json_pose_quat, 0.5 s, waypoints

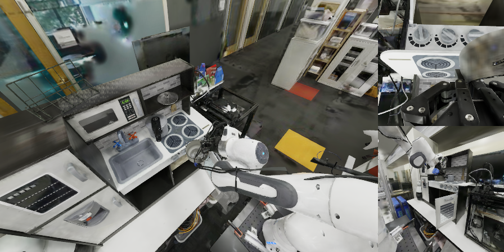R 528 63 346, 76 1 -65, -1 100 0, 8. Camera 222 411 987, 52 -43 -74, -64 -77 -1
{"arm": {"position": [0.528, 0.063, 0.346], "rotation": [0.421, -0.001, 0.907, 0.003], "gripper": 0.008}}

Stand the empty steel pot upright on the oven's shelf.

{"arm": {"position": [0.484, 0.105, 0.151], "rotation": [0.428, 0.242, 0.862, -0.124], "gripper": 0.000}}
